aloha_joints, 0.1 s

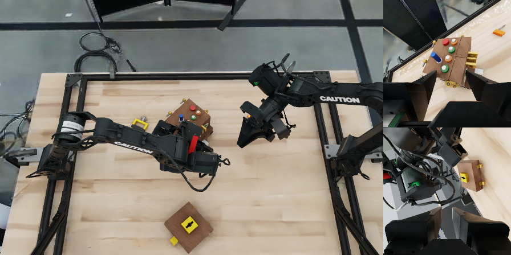R joints -33 86 49 -19 -69 -127, 23 -115 197, -69 66 -29, 0 -41 -91, 14. L joints -5 121 89 -57 -50 -61, 92 49 110, 76 -8 -65, -39 -85 -35, 59. Camera -309 19 1022, 42 1 -91, -1 -100 -1
[-0.083, 2.106, 1.559, -0.995, -0.878, -1.063, 0.74, -0.569, 1.502, 0.850, -0.334, -1.211, -2.218, 0.18]

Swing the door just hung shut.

[-0.117, 2.142, 1.636, -1.090, -0.887, -1.123, 0.74, -0.569, 1.502, 0.850, -0.334, -1.211, -2.218, 0.18]
